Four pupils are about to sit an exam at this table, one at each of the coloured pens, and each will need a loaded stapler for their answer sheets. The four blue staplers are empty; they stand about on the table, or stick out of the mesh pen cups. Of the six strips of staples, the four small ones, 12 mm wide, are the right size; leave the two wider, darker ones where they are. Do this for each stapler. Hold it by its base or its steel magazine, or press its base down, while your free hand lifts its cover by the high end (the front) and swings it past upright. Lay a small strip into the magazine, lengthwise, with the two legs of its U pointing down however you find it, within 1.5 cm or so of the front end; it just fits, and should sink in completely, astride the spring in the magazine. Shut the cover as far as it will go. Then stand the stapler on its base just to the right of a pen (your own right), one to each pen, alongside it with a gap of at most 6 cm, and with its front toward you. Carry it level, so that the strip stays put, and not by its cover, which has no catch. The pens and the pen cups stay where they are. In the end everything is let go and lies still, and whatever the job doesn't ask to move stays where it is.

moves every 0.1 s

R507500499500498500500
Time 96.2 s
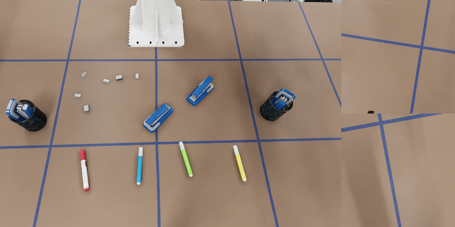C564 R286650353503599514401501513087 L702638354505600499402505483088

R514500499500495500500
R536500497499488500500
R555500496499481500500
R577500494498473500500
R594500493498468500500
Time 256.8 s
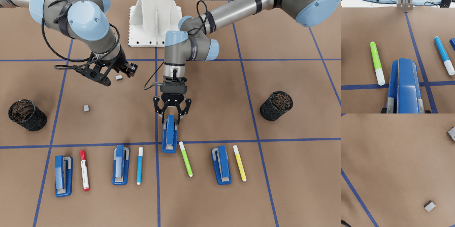C564 R459660366510597524409500541044 L504690326500571429400500500056

R444489521 L478499413499474500490
R464492513 L489504427500483500490
R479494508 L497509440500489500490
R490496504 L500511458500494501490
R495497502 L501512472500497501490
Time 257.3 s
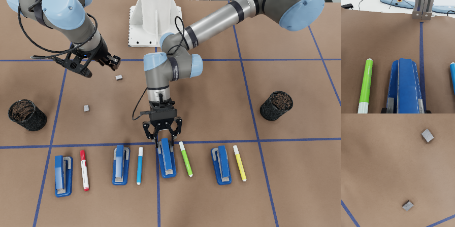C564 R448658370510597524409500541044 L501692306512571430402500483056

R498498500 L501510484
R499498500 L501507490
R500498499 L500503494
L500501496
L500499497
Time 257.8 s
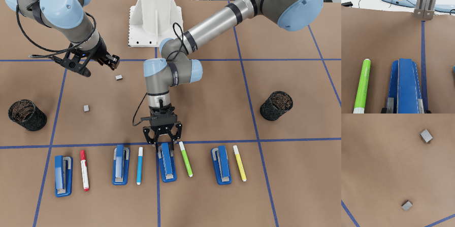C564 R448658370511597524409500541044 L501695303513571431402500482056

L500498497
L500498498
L500498498
hold
hold
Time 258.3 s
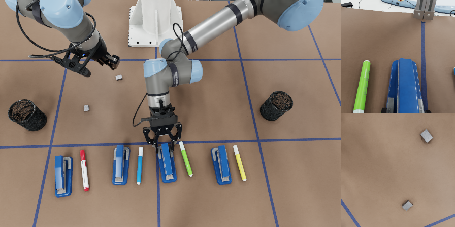C564 R448657370511597524409500541044 L501694303513571431402500482056

hold
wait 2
L500500501500500500518
L500500501500500500518
L500499502500500500518
L499498503500500500518
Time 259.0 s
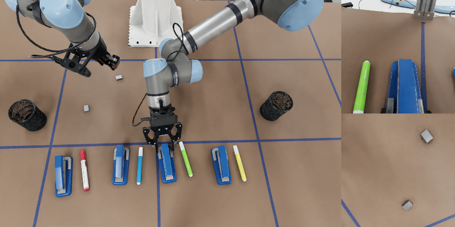C564 R448658370511597524409500541044 L501694303512571430402499482065

L498491511500500500517
L498484518
L496476528
L495469535
L496471533
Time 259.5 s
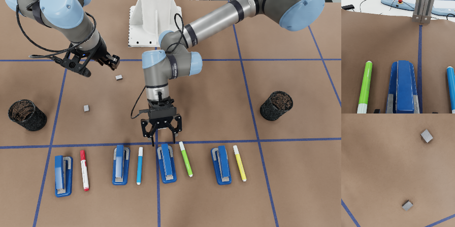C564 R448658370511597524409500541044 L500689307512571430402499482073

L496475529
L498484520
L499491513
L500497508
L501500505
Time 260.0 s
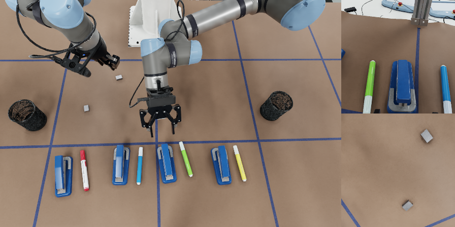C564 R448658370511597524409500541044 L499682313512571430402499482073

L501501503
L501502502
L501502501
hold
hold
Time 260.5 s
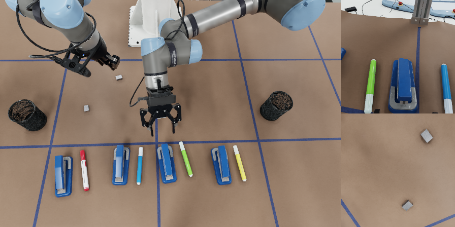C564 R448658370511597524409500541044 L499683314513571430402499482073

hold
hold
hold
hold
hold
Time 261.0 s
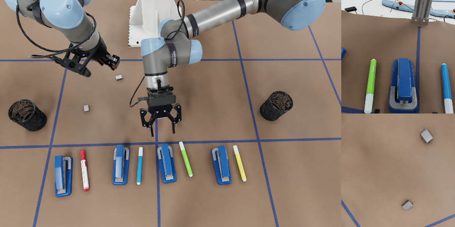C564 R448658370511597524409500541044 L499683314513571430402499482073

hold
hold
hold
hold
hold
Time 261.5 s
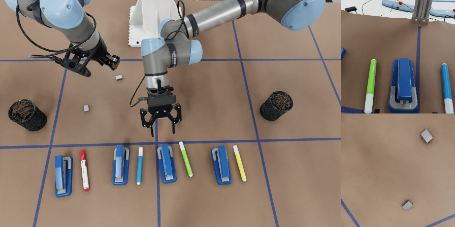C564 R448658370511597524409500541044 L499683314513571431402499482073

done
